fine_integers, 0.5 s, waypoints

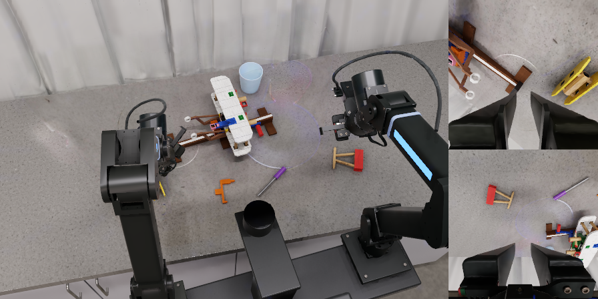R 257 -275 254, 41 -5 -91, 10 99 0, 24. L 382 142 112, 39 -23 -89, -50 77 -41, 17. Camera -237 174 1146, 50 -14 -85, -28 -96 0
25718,-27466,25436,1375,27099,-346,2378,38228,14158,11245,-8481,26590,-4943,1730

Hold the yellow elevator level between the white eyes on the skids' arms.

25722,-27481,25436,1372,27100,-350,2290,37218,19344,7544,-2075,27852,346,1612
